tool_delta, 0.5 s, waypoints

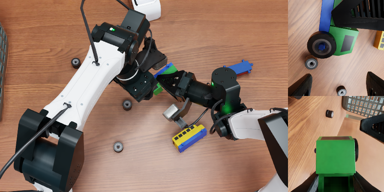R 62 801 329, -86 25 45, -29 -96 -4, 32. L 5 772 288, 28 96 -7, 68 -25 -69, 55. Camera 916, 2 94 33, 100 -2 0

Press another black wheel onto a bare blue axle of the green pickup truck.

R500492500502499501468 L441509514515494490501
